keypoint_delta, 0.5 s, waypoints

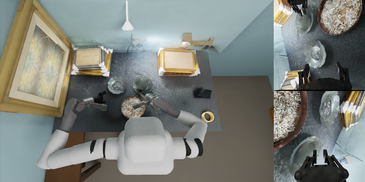R 5 1140 367, -50 65 57, -47 -76 45, 18. L -249 1062 289, 55 74 39, -24 58 -78, 72. Camera 1259, 0 95 31, 100 1 0

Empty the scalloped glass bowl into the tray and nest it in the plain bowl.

R445526539475502468465495464 L500500500
